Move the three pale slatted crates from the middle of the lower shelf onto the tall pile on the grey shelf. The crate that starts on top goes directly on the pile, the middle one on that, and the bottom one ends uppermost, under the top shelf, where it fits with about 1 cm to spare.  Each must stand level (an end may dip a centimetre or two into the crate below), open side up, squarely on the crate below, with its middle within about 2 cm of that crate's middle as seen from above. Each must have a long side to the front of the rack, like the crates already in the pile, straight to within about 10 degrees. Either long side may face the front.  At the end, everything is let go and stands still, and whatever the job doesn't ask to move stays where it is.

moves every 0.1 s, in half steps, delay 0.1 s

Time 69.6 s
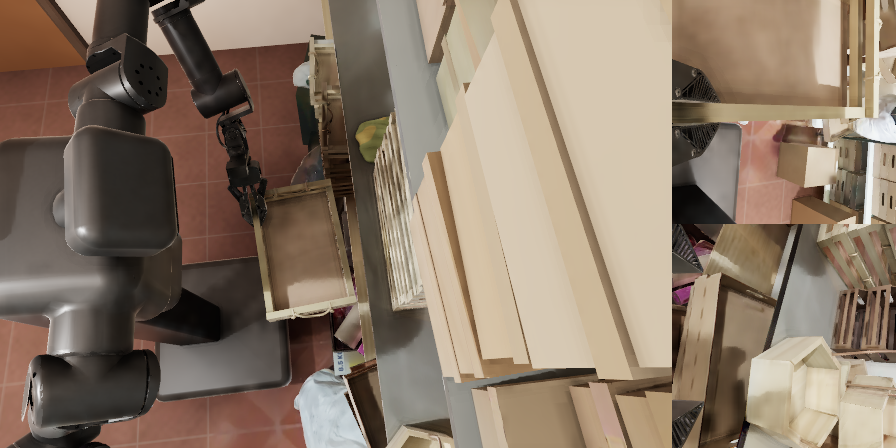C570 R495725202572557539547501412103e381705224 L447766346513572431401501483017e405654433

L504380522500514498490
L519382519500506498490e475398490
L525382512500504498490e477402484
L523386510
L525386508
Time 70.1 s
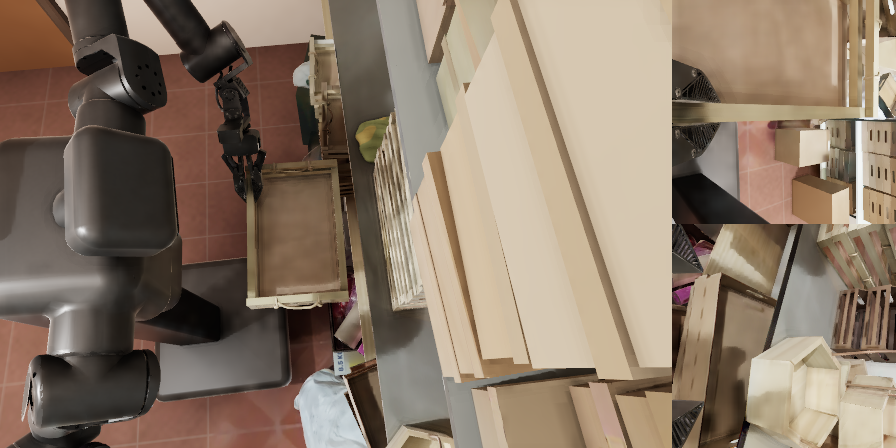C570 R495725202572557539547501412103e381705224 L449736351506571430400501493017e396630431

L533384510
L531384508
L532382506
L530382504
L524384504
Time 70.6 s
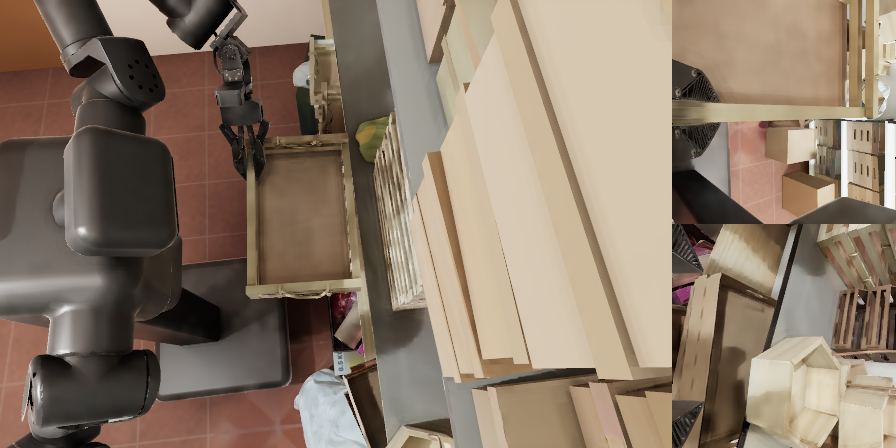C570 R495725202572557539547501412103e381705224 L455707352505571430400500493017e386613423

L522384502502498496490e458446447
L520384499e458450445
L516384499
L516384501502496498490
L518382501
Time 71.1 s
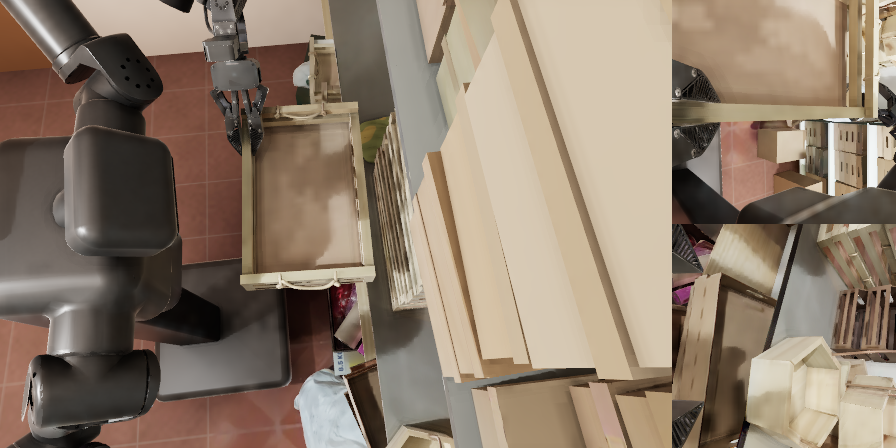C570 R495725202572557539547501412103e381705224 L459677351506571430400500493017e377601410

L518382499
L518380497
L516380497e488484471
L516380497e494486475
L516376495500498496490
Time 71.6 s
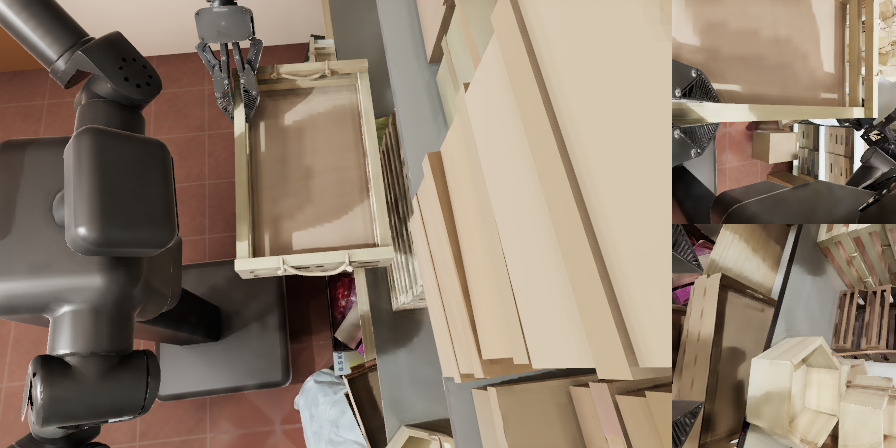C570 R495725202572557539547501412103e381705224 L462648350506572431400500491017e372594400

L516378495
L519382491500494498490
L521384488498494498490e518474475
L530416474498486498490e516476473
L537442459498478498490
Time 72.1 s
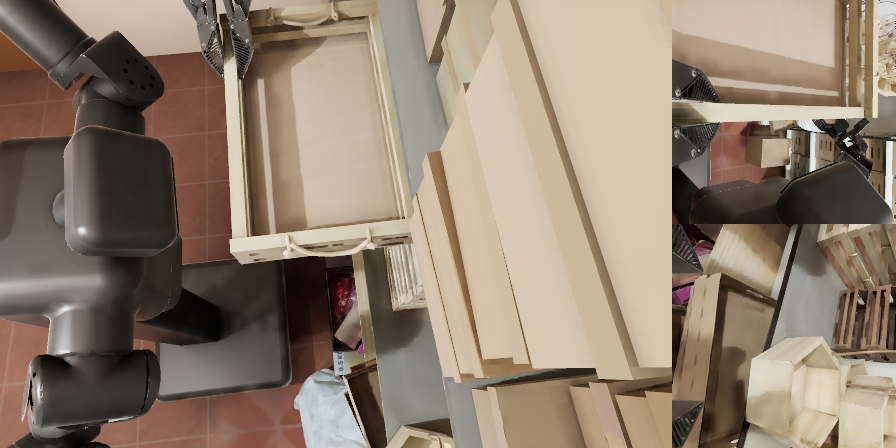C570 R495725202572557539547501412103e381705224 L466620348511572431401502487017e374587392

L529472466500482500490
L520486477500488500490
L513494485498492500490
L509492487498494500490
L507492486498494500490
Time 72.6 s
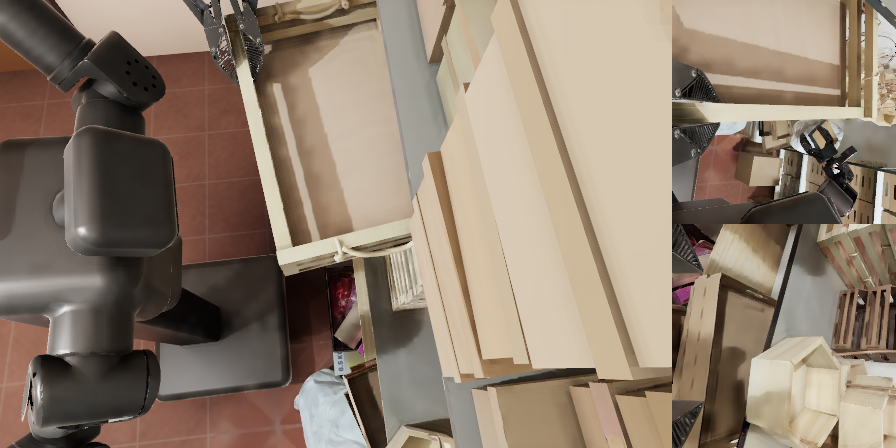C570 R495725202572557539547501412103e381705224 L471615342519572434403502475017e375583384

L509492487498494500490e502500502
L509494487498494500490e504502506
L507490488
L503490492
L500490496
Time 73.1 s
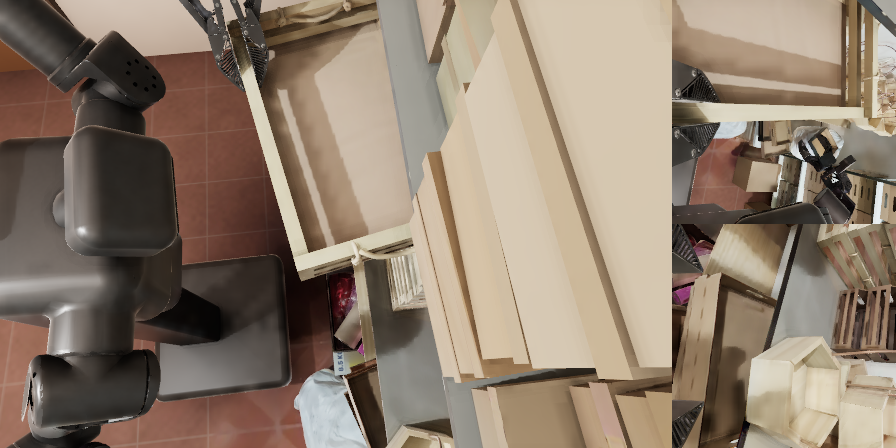C570 R495725202572557539547501412103e381705224 L473615340522573435404502471017e375583384

L500492496
L500492496
L500492496
L502492498
L502494498
hold
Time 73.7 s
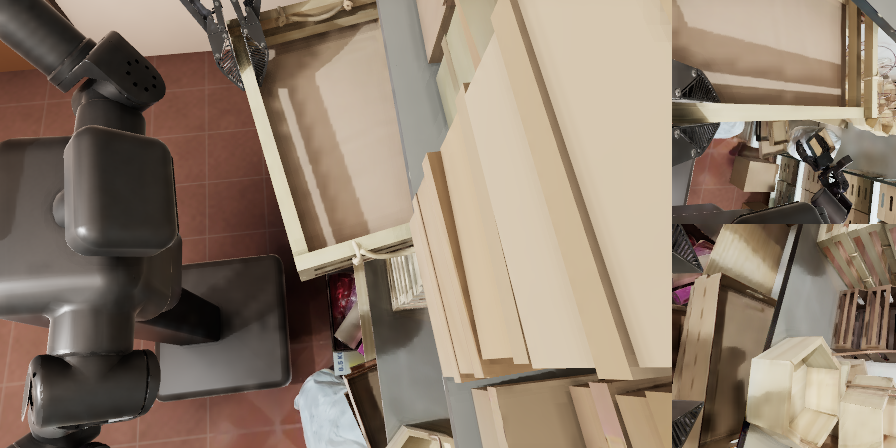C570 R495725202572557539547501412103e381705224 L473614339522572434404502470017e375583384

hold
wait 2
L504494500496500500490
L508488501496500502490
L520486501496498502490
L528488500496496502490
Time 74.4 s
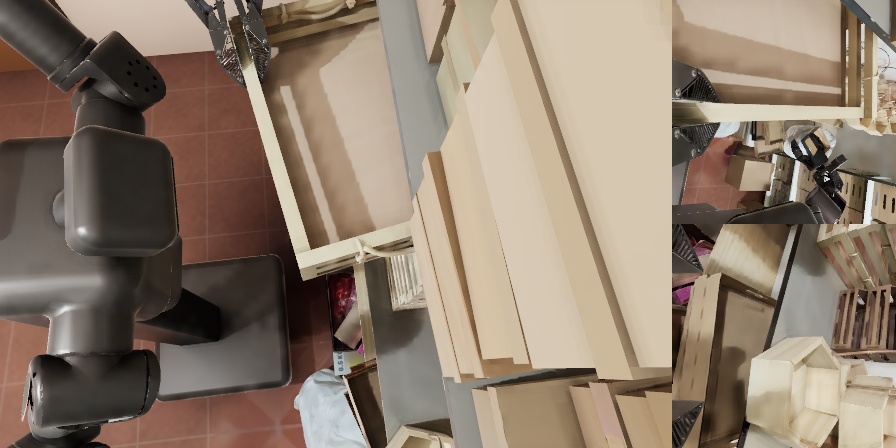C570 R495725202572557539547501412103e381705224 L475612339522570432404501470017e377582384

L541496493498494502490
L553500490500492502490e542482501
L555504488502492502490e546484503
L555502486500494500490
L555502484500494500490
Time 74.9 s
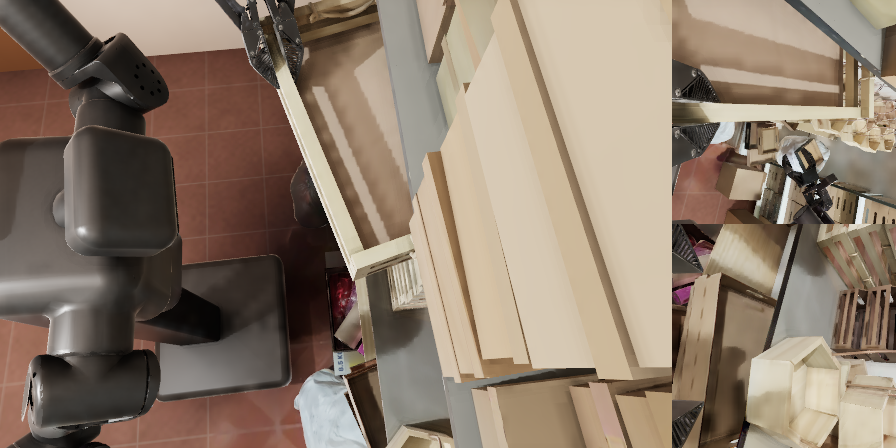C570 R495725202572557539547501412103e381705224 L486611337525570433407500465017e386578384

L555504486500492500490
L551506486502492500490
L545504489502494502490e540492505
L535504491502496502490e535498513
L518502495
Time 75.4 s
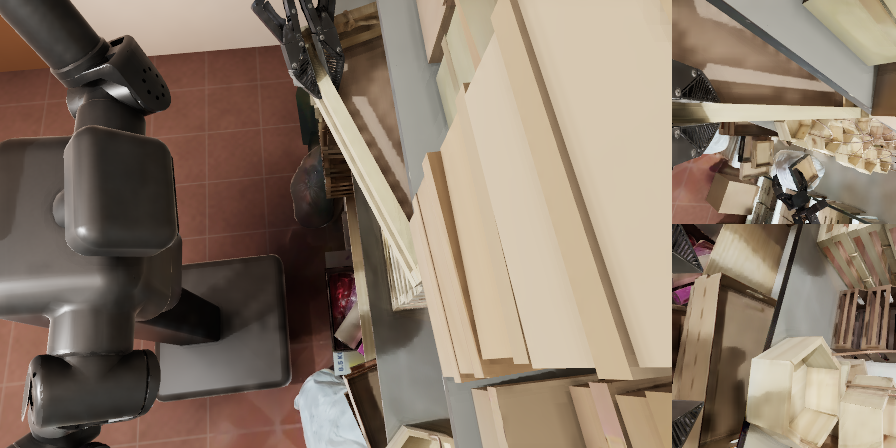C570 R495725202572557539547501412103e381705224 L499611334530570435409499458017e395575382

L514502497
L518502497500498500490
L518502495
L514502495502498498490
L514502497e511502511
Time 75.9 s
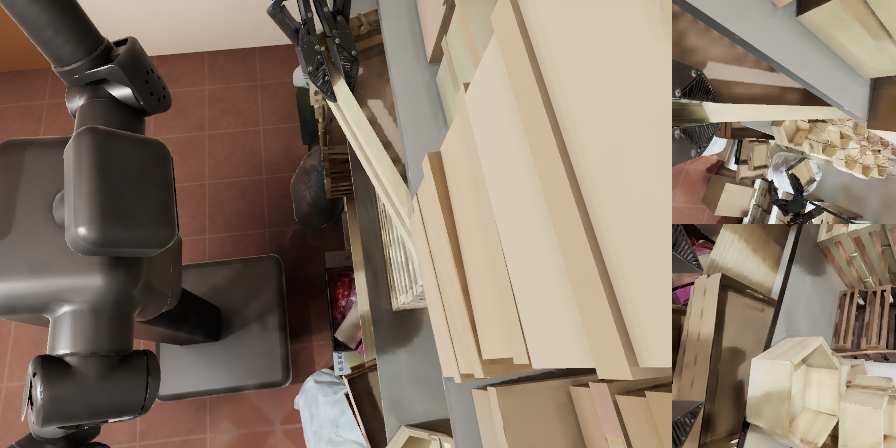C570 R495725202572557539547501412103e381705224 L502612333530569435410499457017e399574382

L514500497502498500490e515502513
L512502497
L512502497
L506502498
hold
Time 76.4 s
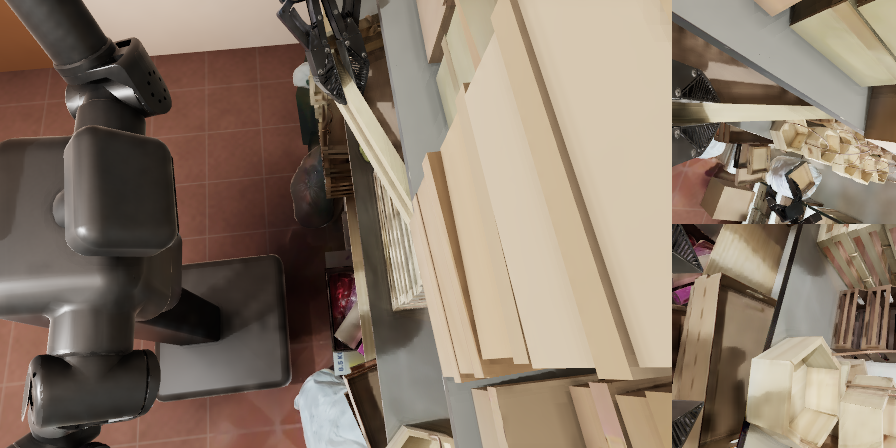C570 R495725202572557539547501412103e381705224 L506612332531570435410499456017e402574384

hold
hold
L504504496496498498490
L506508494492498497490
L502514496492500497490
L502518498494500498490
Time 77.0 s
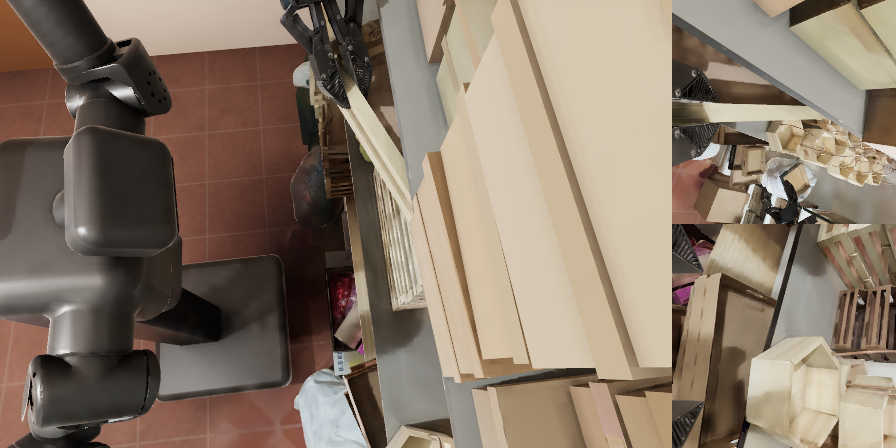C570 R495725202572557539547501412103e381705224 L507613331533568434411499455017e402575385

L500512500496500500522
L498504502498500500522
L498504502500500500518
L498506502500500502507
L498508502
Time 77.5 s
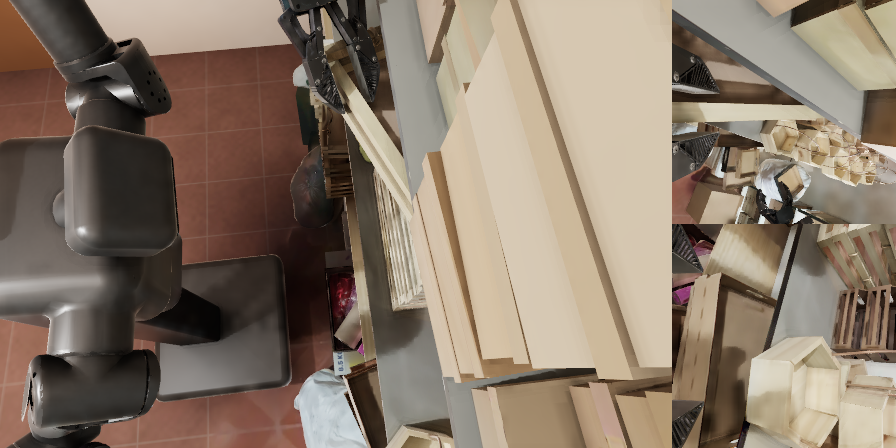C570 R495725202572557539547501412103e381705224 L507614331534565432411500455036e402576387

L498508502
L498506502
L498504502
L493490512
L488478521
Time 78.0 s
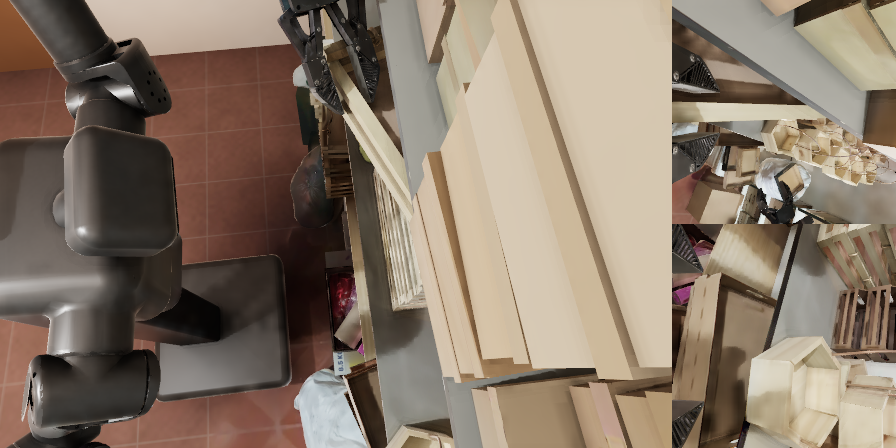C570 R495725202572557539547501412103e381705224 L507614332533566432411499455037e401576387

L483456535
L477444542
L475436546
L473436546e481510515
L457458515491494491500e449526532
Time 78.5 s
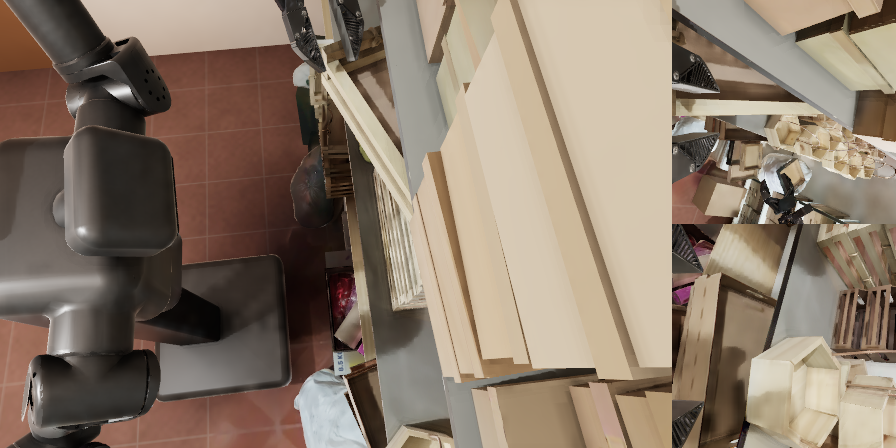C570 R495725202572557539547501412103e381705224 L501604341532566432411498455037e397577388

L441478480479492484500
L442490476483496487500
L450506470481492485500
L457522459475488480500
L471536458473492480500
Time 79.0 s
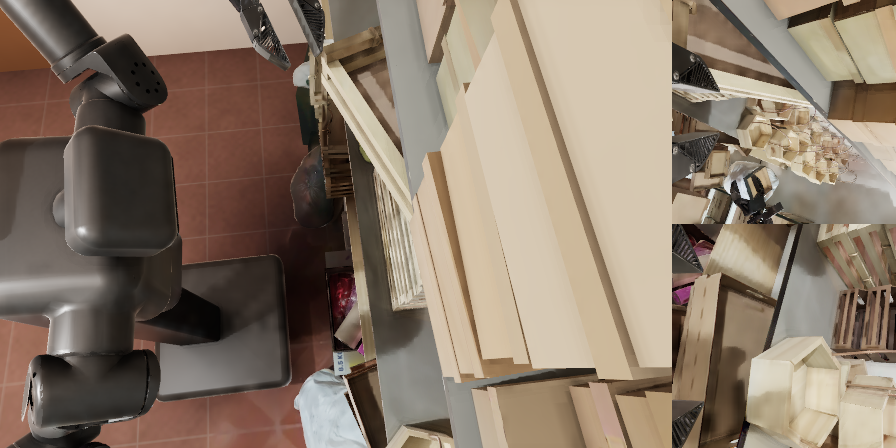C570 R495725202572557539547501412103e381705224 L490602337545550426415500448037e382587397

L493540465477494482500
L500540472481494489500
L497520484490498495500
L499516488492498495500
L505516486491496491500e502530528
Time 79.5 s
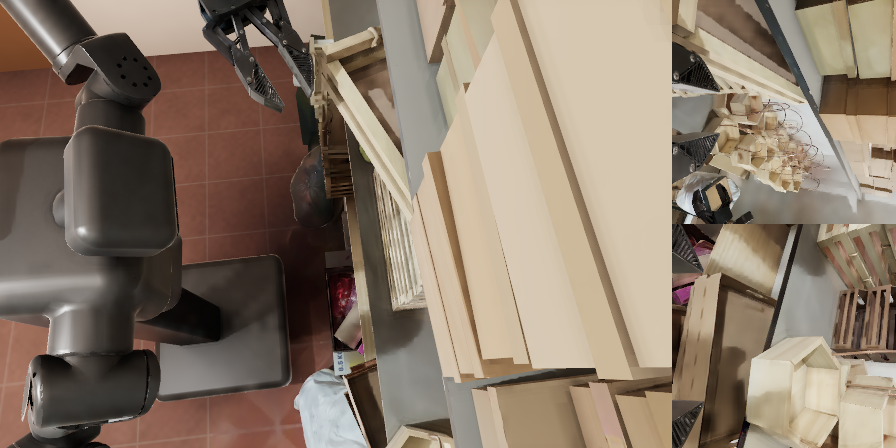C570 R495725202572557539547501412103e381705224 L489610330554533423418501443037e375599408

L501524484490498495500e504532530
L501516488492498495500
L503512492494498496500
L501508492496498496500
L502508494496498496500
